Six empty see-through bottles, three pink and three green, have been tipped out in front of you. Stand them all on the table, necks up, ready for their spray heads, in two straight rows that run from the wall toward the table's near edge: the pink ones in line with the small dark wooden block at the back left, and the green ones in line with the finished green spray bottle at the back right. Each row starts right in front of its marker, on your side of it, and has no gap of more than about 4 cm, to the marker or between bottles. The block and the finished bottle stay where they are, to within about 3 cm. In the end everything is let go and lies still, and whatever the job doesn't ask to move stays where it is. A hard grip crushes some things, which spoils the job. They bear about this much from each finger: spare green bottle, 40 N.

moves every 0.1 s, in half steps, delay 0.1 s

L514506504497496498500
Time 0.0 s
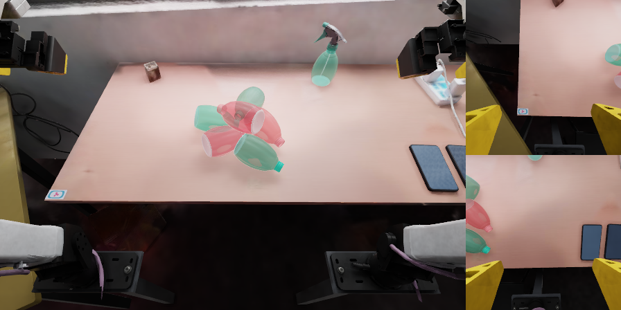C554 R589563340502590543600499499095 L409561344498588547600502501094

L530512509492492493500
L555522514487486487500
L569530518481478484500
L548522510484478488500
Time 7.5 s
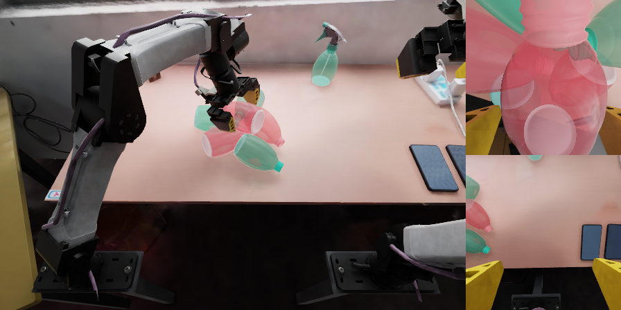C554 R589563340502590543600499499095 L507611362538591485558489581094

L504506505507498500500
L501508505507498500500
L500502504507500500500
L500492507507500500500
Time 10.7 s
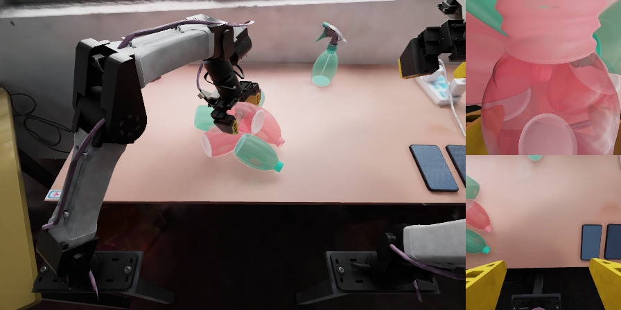C554 R589563340502590543600499499086 L508615363538592487557488581085

R500500500500500500491 L499492497501500498491
R500500500500500500491 L499496497500500500491
R500500500500500500491 L498498496500500500495
R500500500500500500491 L498498496500500500495
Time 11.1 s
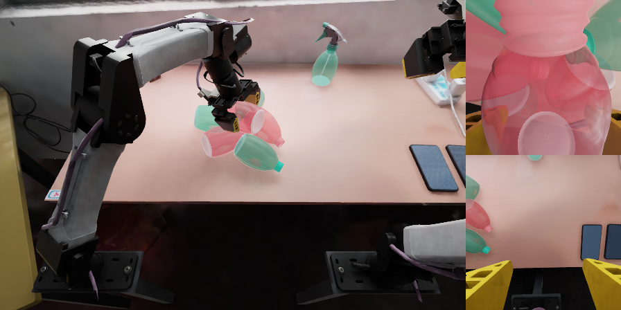C554 R589563340502590543600499499072 L508614363539591488557487581080

R500500500500500500491 L498498496500500500495
R500500500500500500493 L498498496500500500506
L498498496
hold
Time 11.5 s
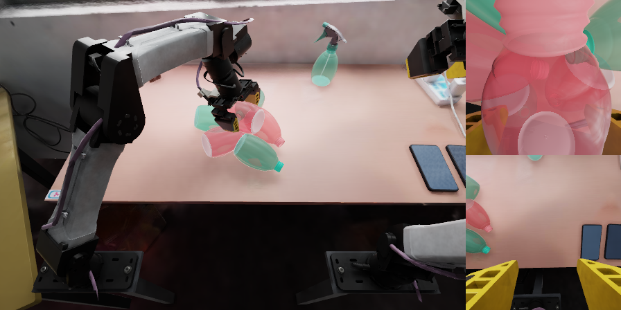C554 R589563340502590543600499499061 L508613363539592488557486581080

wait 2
R494506499500496500500 L495482504503502502500
R486512496502492501500 L488462512509506505500
R474522493502486501500 L468450530520510510500
R464528490503480502500 L453446547529516513500
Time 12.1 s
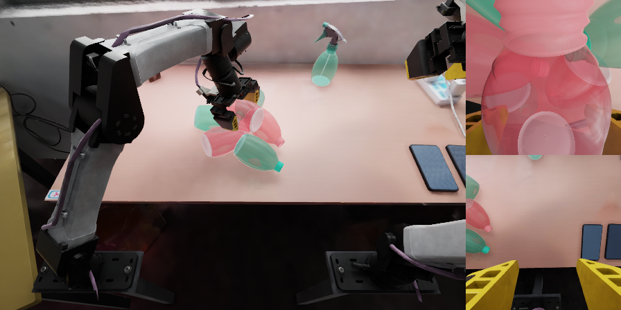C554 R588564340501591543600499499061 L508610364538592490558484580080

R458528491507476504500 L433470553531518519500
R456526495509474505500 L417480564533518522500
R459522499509476505500 L423484561530516520500
R458520500510474503500 L424480564533518520500
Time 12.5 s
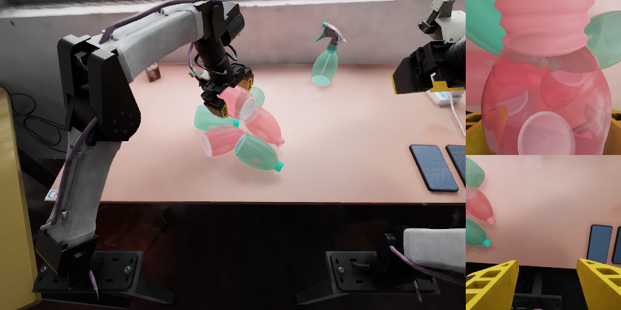C554 R584570338497590543600499508061 L500605371531595501565478573080

R456522499510474503500 L427478563534522521500
R459522499509476505500 L436476560534520518500
R457522498509476505500 L429478564535520519500
R457524498509476505500 L427482568539520521500
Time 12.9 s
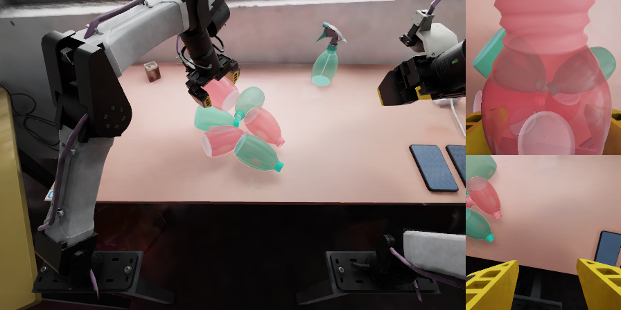C554 R578574337491589544598500519061 L489602379523596514573473563080

R459522499509476505500 L432490562534520521500
R457522498509476505500 L429490567536520522500
R457522498509474505500 L428488573538520523500
R460522497508476507500 L434490568534518521500
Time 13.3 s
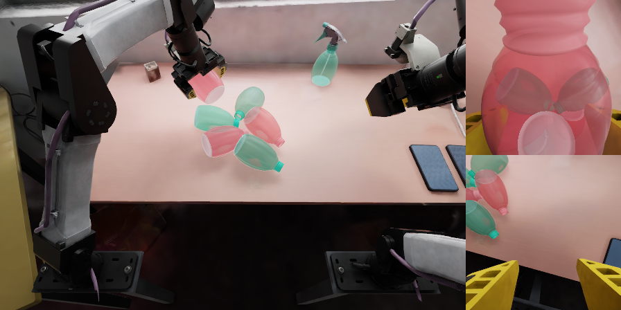C554 R573578336487589545596500528061 L480601385517596524579472554080

R458524496508476507500 L429488572539518521500
R455526497509474505500 L427488575540518522500
R456522495509476505500 L435488569539516521500
R455522497509476505500 L433484576542516523500
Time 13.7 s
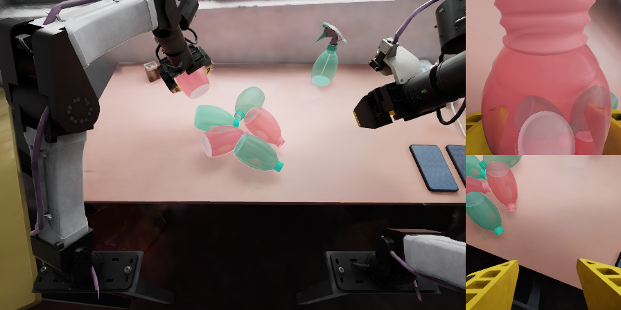C554 R568584334481588544592501539061 L468601393510592537586474543080

R455524497508476507500 L431486580545518522500
R458522496508476507500 L438486572541516520500
R458524496508476507500 L432486578543516521500
R454524496509474508500 L430484582547516523500
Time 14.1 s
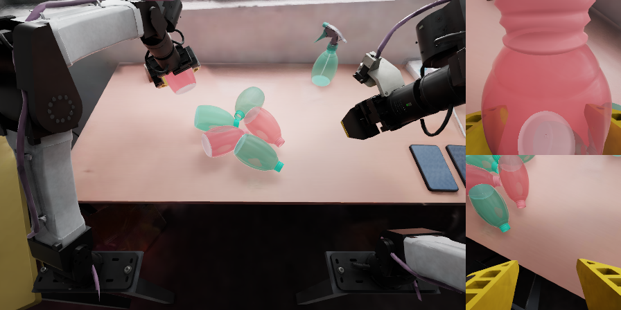C554 R563587334476587544589501546061 L459603399505587548591476534080

R458522496508476507500 L440484573543514521500
R455524494508476507500 L436486576548514522500
R452526494509474508500 L433484581551514524500
R457522493508476507500 L443480571547512519500
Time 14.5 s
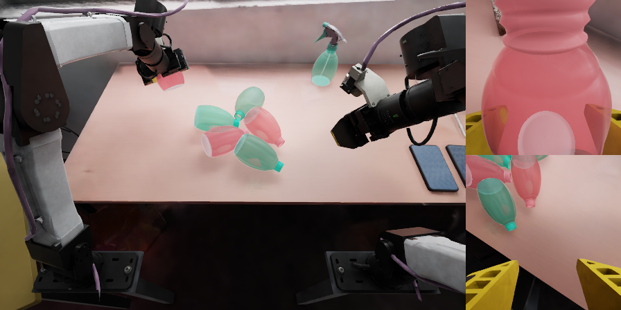C554 R558592333471586543584501555061 L450605406501580560595480525080

R455524494508476507500 L438478577549512520500
R452526494509474508500 L434476579555514521500
R457522493508478507500 L450474568546512516500
R457524490509476508500 L446476566548512517500
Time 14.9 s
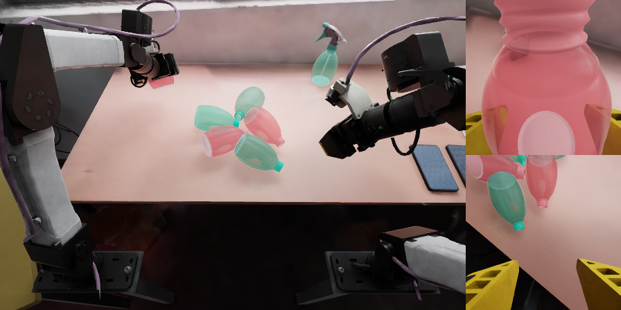C554 R553597331466585541577501563061 L440609412498569572597485517080

R453522493511474509500 L448474571554514516500
R446530489511470509500 L445490568557516518500
R448530490509470508500 L442502561553514520500
R457520493509474508500 L455506555545512518500
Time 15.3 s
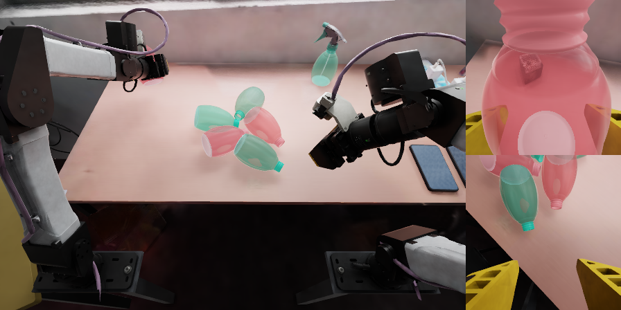C554 R547602329460583539570500572061 L431607418496554584599489511080

R461516495509478508500 L469510547540514515500
R463518496507480509500 L477508538537514513500
R465520493505480508500 L478508533532512512500
R471518494503482507500 L477510526529510510500
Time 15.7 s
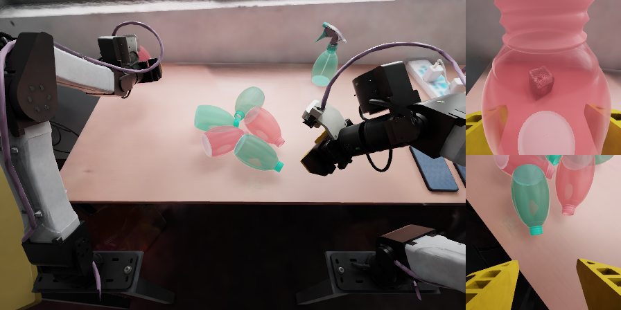C554 R543606329456581538563498577061 L425609423497540592600494506080

R473516495503486507500 L482514522524508510500
R474514496503486507500 L485518517523508509500
R474516496501488505500 L488522516518508509500
R476516497501488505500 L486526515518508509500
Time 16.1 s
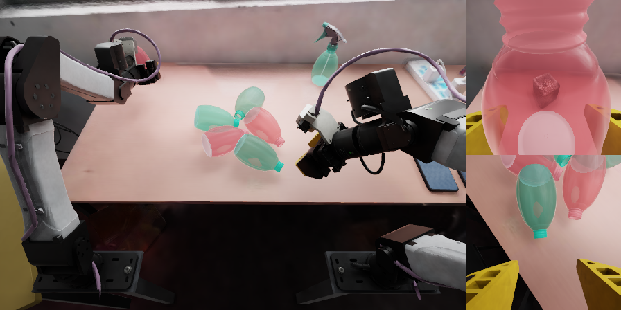C554 R540608329453580537560498580061 L423610424498532595600497503080

R479516497501488505500 L487524513515506507500
R483512494501490505500 L489520510513504505500
R485506493500492504500 L493518508510504503500
R488504493500492504500 L495514509510504503500
